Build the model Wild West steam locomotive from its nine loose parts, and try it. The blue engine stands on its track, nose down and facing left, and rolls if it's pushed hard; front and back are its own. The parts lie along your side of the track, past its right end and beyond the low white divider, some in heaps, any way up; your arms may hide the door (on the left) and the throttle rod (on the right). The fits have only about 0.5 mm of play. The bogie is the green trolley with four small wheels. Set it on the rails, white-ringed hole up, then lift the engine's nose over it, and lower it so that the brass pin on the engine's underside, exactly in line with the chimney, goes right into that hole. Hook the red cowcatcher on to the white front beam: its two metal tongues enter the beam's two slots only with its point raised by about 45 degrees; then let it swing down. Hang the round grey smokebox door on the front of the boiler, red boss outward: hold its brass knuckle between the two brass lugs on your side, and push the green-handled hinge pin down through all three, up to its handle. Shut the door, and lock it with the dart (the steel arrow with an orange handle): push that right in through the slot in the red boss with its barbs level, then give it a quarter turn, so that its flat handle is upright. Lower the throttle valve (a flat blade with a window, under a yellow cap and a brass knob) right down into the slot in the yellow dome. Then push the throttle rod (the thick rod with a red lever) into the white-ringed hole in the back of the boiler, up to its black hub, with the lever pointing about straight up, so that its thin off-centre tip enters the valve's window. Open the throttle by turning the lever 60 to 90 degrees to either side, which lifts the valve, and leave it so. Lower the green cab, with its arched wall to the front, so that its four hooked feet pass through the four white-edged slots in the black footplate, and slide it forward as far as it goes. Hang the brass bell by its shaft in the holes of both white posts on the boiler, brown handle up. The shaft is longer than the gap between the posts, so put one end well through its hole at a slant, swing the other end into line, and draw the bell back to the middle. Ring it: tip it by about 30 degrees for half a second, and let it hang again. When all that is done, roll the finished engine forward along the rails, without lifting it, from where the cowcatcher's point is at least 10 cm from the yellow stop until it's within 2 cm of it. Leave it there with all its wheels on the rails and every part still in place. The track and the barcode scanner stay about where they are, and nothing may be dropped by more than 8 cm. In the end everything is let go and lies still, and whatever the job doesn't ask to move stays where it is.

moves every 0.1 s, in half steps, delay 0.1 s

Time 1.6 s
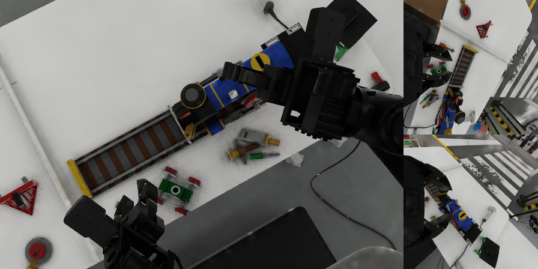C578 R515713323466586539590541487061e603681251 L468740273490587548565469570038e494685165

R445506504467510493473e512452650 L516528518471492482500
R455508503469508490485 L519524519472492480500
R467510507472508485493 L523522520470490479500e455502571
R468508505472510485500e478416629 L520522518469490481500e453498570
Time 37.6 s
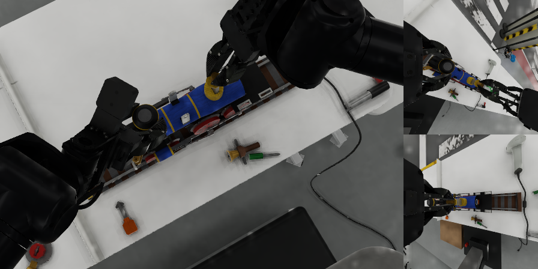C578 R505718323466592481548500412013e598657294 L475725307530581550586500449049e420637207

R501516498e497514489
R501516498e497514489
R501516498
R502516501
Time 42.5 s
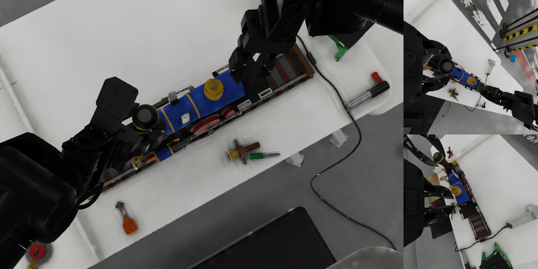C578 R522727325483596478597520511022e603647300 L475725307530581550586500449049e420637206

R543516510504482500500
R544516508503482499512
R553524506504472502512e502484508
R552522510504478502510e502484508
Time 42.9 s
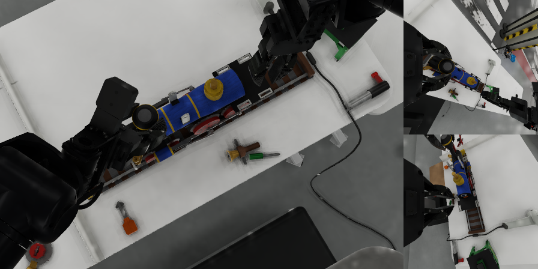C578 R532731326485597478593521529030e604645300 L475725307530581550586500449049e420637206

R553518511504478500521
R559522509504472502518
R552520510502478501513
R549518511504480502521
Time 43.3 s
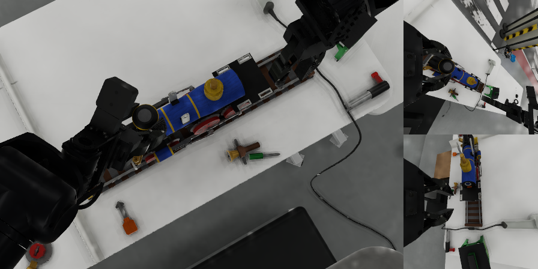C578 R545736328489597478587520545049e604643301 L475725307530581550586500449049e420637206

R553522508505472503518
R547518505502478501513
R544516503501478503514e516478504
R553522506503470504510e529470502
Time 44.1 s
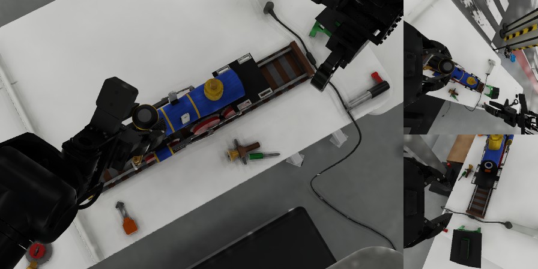C578 R567746331493598480562520576074e612638301 L475725307530581550586500449049e420637206

R536516497502476501500
R543520505504464502500e522474498
R552522501502460501500e524474497
R549518502502460501500
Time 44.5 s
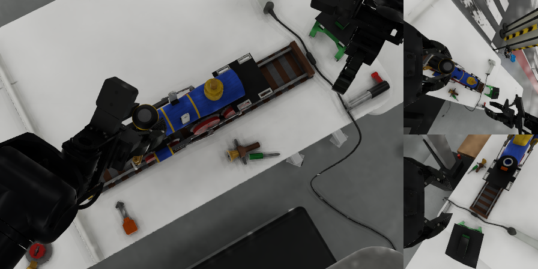C578 R576750332497598480543519588074e617634300 L475725307530581550586500449049e420637206

R538516500501462503500
R533516498501462503500
R530514498501462503500
R529512497499462502500
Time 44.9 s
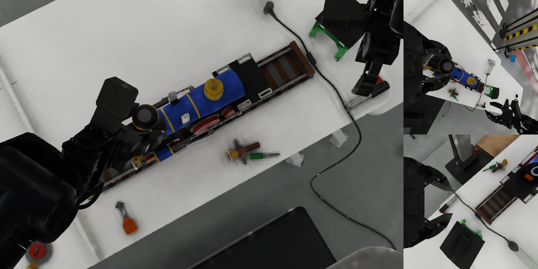C578 R584753333500598481516519597074e621632298 L475725307530581550586500449049e420637206

R528512499499462502500
R527514501501462503500
R531514501501462503500
R531512501499462502500
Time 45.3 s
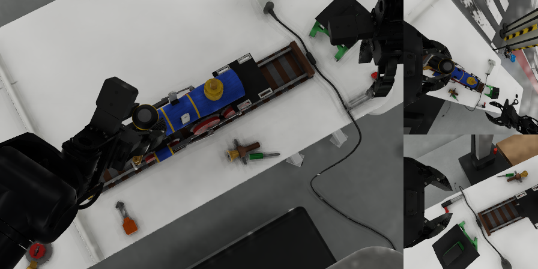C578 R590756333504598482487518597074e623631297 L475725307530581550586500449049e420637206

R518506501500480500500
R515506501500482500500
R516508504501476503500
R520508502499478502500
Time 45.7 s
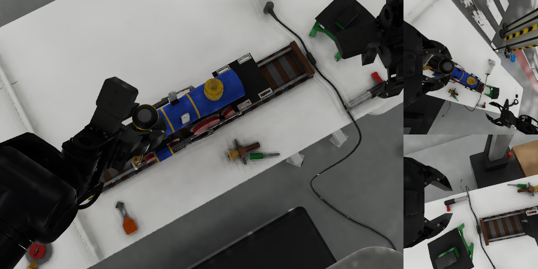C578 R593757334506598483469518593074e625630296 L475725307530581550586500449049e420637206

R514504499500488500500
R510504499500490500500
R509506500499484502500
R513508500499482502500
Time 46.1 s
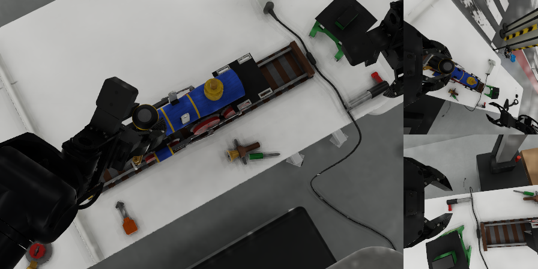C578 R596758334507598484459517590074e625630296 L475725307530581550586500449049e420637206

R514508499500482500500
R511506497500488500500
R505502498
hold
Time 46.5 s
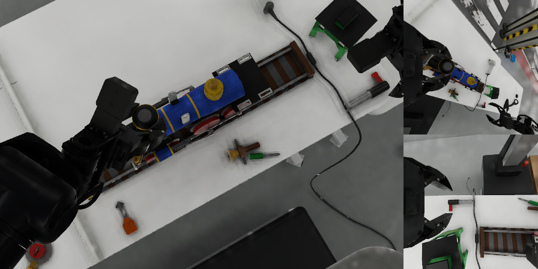C578 R598759334508598484452518586074e626630295 L475725307530581550586500449049e420637206

hold
hold
R502520496499498502463
R503534495499496502463
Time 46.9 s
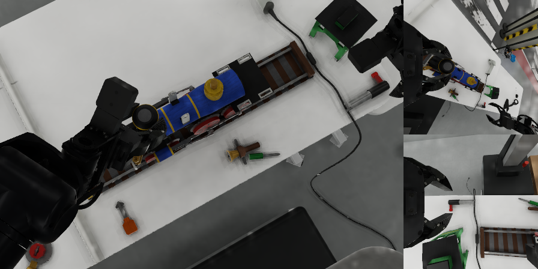C578 R598760334507599485451517586069e625631295 L475725307530581550586500449049e420637206

R503536490498496499470
R500524496500498500486
R499520497
R500518496
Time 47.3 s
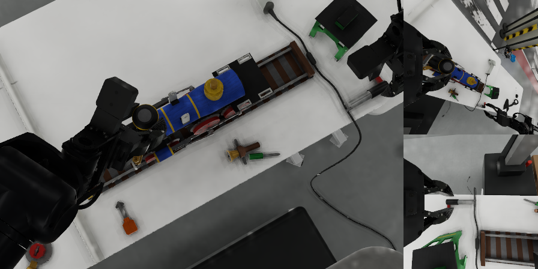C578 R599766334508599485450517585039e623634296 L475725307530581550586500449049e420637206

R497518494
R497512496
R497512496
R497514496
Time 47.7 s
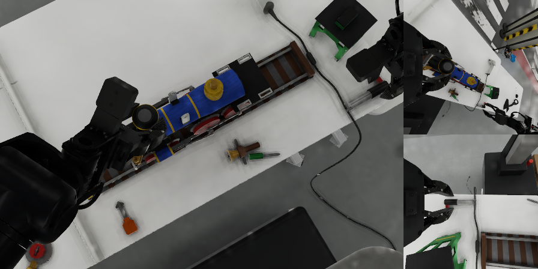C578 R599768333508599485450517585038e622636296 L475725307530581550586500449049e420637206

R497516494
R498512495
R497506496497500501461
R496502498499500502461
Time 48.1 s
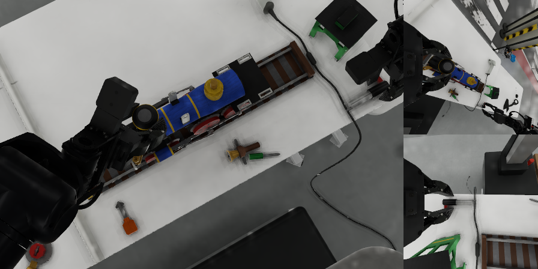C578 R600770333508598484450517585029e621637296 L475725307530581550586500449049e420637206

R496502498500498500471
R496502498500498500479
R496502498500500500479
R496502498500500500479
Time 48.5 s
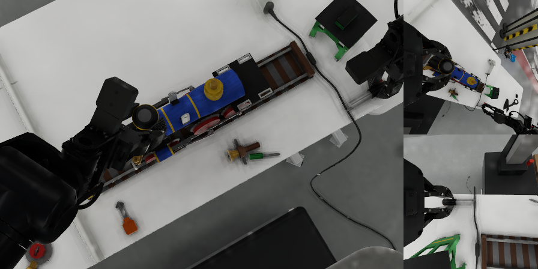C578 R600770333508598484450517585022e621637296 L475725307530581550586500449049e420637206

hold
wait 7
R492476498504500502490
R488450498509500505490
R475460505520500513490
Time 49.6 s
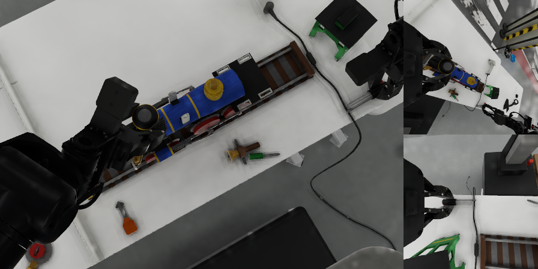C578 R599766332507599487450515585022e624634295 L475725307530581550586500449049e420637206

R462484507529500518490
R462496495529500518490
R463496493529500518490
R462490495532500517490
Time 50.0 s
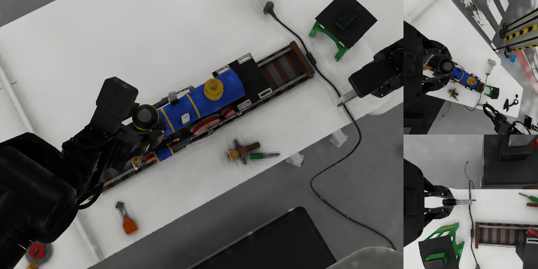C578 R591764334493599511450488586022e632629290 L475725307530581550586500449049e420637206

R459488496532500517490
R455482496529500518490
R454478500529500518490
R450472505530500516490
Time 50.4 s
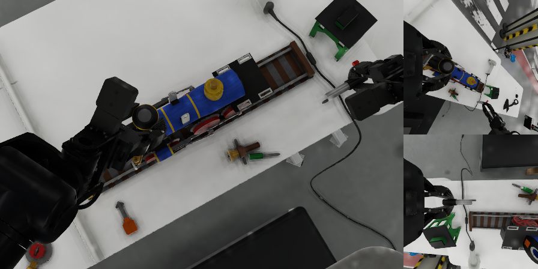C578 R582760336480592535454460580022e635628287 L475725307530581550586500449049e420637206

R448470504530500516490
R441468504529500518490
R440468506529500518490
R437470507531500519490
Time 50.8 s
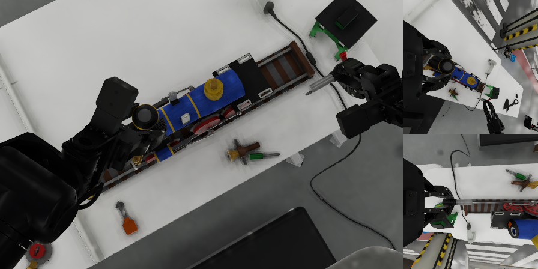C578 R571753339470578555461437568022e635631287 L475725307530581550586500449049e420637206

R441474504529500518490
R441478500530498516490
R441478504532500517490e478552495
R443484501529500518490e475558491
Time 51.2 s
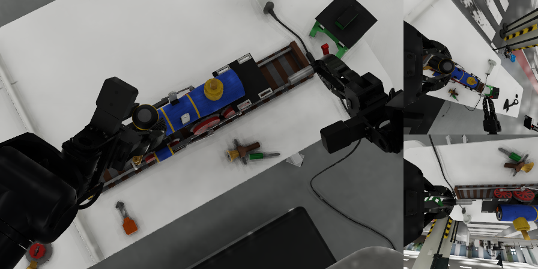C578 R558747341461558572471418550022e631638287 L475725307530581550586500449049e420637206

R447488501529500518490
R469496499516500509490
R472498501514502508490
R467490507521502511490
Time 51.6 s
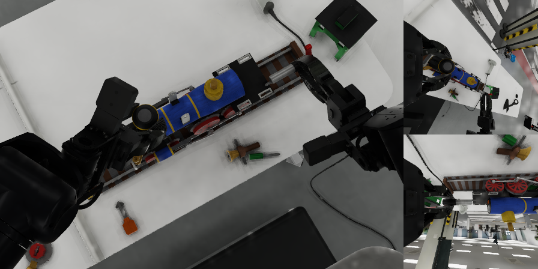C578 R551744342457541580479409536022e626647286 L475725307530581550586500449049e420637206

R463496501519500511490
R483498502511500506490
R485496503509500505490
R482492504511500506490
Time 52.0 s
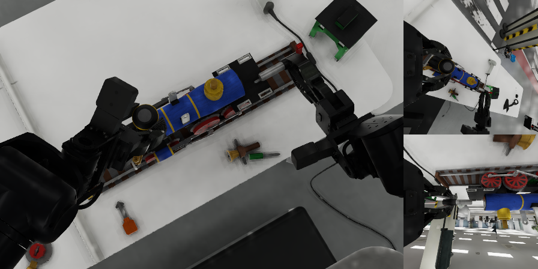C578 R546743342455530584485405526022e622654285 L475725307530581550586500449049e420637206

R479496500511500506490
R483496502509500505490
R483496502509500505490
R483494502509500505490
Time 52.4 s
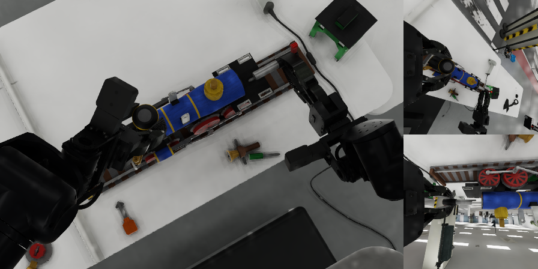C578 R542742342454523586488403520022e619657284 L475725307530581550586500449049e420637206

R484496500508500507490
R490496501504500505490
R496498503
R496498503
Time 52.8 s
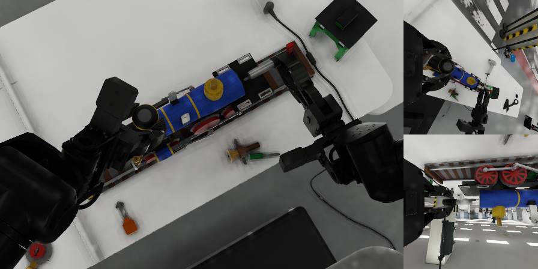C578 R540742342453519586490402517022e617660283 L475725307530581550586500449049e420637206

R496498503
R497496501
R497496501
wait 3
R493500501504500500490
R486500497
R489502496
R495502497
